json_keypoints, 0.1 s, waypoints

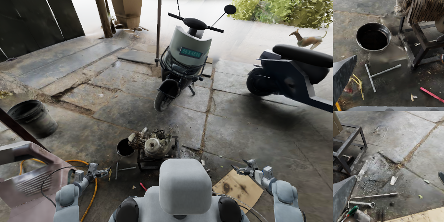R 297 -457 525, 76 29 -58, 36 -93 1, 101. L 314 492 466, 77 -25 -59, -25 -97 7, 101. Camera -104 64 1456, 70 -2 -71, -2 -100 1
{"right": {"points": [205.6, -492.0, 594.8, 274.8, -400.4, 524.7, 318.8, -513.6, 525.5]}, "left": {"points": [221.4, 521.6, 536.5, 298.6, 433.6, 470.5, 329.1, 550.7, 461.5]}}

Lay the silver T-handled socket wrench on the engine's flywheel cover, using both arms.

{"left": {"points": [259.7, 555.1, 401.4, 349.0, 479.5, 335.0, 352.3, 599.1, 314.4]}}
